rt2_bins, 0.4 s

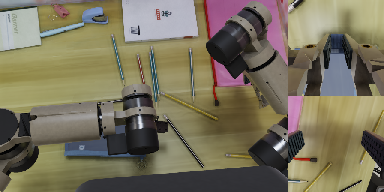R 368 -298 102, -18 -27 -94, -95 -22 24, 76. L 285 -5 39, -6 -9 -99, -100 9 5, 16. Camera 99 27 901, 34 -3 -94, -8 -100 0

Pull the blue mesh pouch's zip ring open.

0 128 128 128 128 128 129 0 128 128 128 128 128 128 255
